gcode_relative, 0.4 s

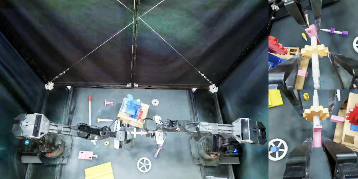R 55 -72 165, 0 71 -71, 100 -1 0, 15. L 56 -6 162, 14 -87 -47, -95 1 -31, 51. Camera -214 21 1231, 45 -3 -89, 0 -100 3

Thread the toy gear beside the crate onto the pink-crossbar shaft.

T1 G91 G1 X0.0 Y0.0 Z0.0 A0.0 B0.0 C0.0 S0.0
T2 G91 G1 X-0.1 Y-10.4 Z0.1 A0.0 B0.0 C0.0 S40.2
